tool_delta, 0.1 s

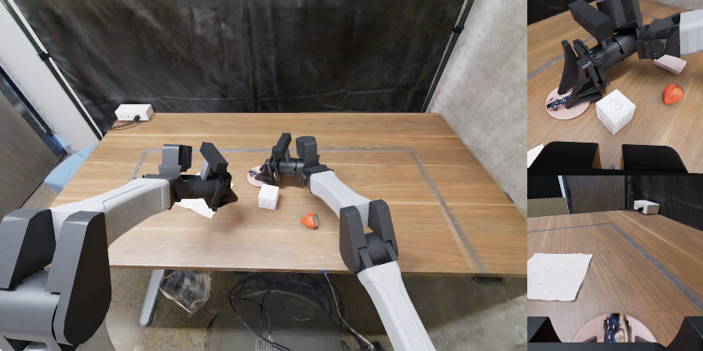R -22 621 590, -91 24 34, 35 0 94, 42. L -92 542 419, 75 51 43, 52 -5 -85, 0. Camera 637, -1 73 68, 100 2 0

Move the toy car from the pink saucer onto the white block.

R498499500500500500501 L500500500500500500500
